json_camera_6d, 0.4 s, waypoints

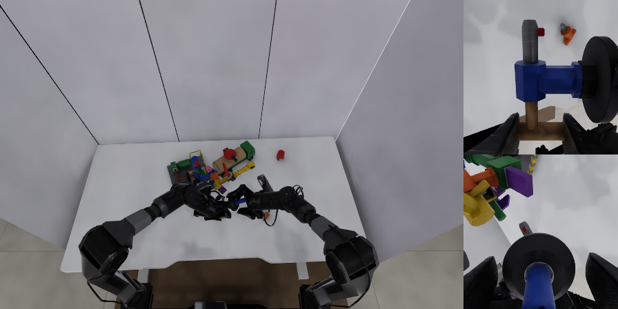R 15 173 945, -76 17 63, 49 79 37, 71. L -28 217 940, 53 48 70, 85 -30 -44, 34. Camera 1071, -1 -56 -83
{"right": {"position": [0.015, 0.173, 0.945], "rotation": [0.435, -0.592, 0.678, 0.490, 0.788, 0.374], "gripper": 0.071}, "left": {"position": [-0.028, 0.217, 0.940], "rotation": [-0.003, -0.825, 0.565, 0.846, -0.304, -0.439], "gripper": 0.034}}

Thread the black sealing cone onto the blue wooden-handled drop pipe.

{"right": {"position": [0.048, 0.163, 0.916], "rotation": [0.425, -0.725, 0.541, 0.584, 0.677, 0.448], "gripper": 0.071}, "left": {"position": [-0.028, 0.217, 0.940], "rotation": [-0.005, -0.825, 0.565, 0.846, -0.305, -0.438], "gripper": 0.000}}
